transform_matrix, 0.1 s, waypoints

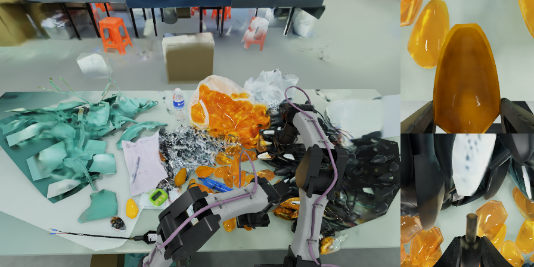R 439 -299 131, -1 -2 -100, -99 -16 2, 14. L 158 -105 92, -1 1 -100, 4 -100 -1, 51. Camera -62 75 827, 67 -2 -74, -2 -100 0
right matrix: 0.162 -0.987 -0.014 0.439 -0.987 -0.161 -0.024 -0.299 0.022 0.018 -1.000 0.131; gripper: 0.014
left matrix: 0.999 0.035 -0.006 0.158 0.035 -0.999 0.010 -0.105 -0.006 -0.010 -1.000 0.092; gripper: 0.051

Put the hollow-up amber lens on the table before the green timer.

right matrix: 0.167 -0.986 0.006 0.390 -0.986 -0.167 -0.026 -0.277 0.026 -0.002 -1.000 0.127; gripper: 0.006
left matrix: 0.999 0.040 -0.004 0.177 0.040 -0.999 0.010 -0.034 -0.003 -0.010 -1.000 0.096; gripper: 0.045
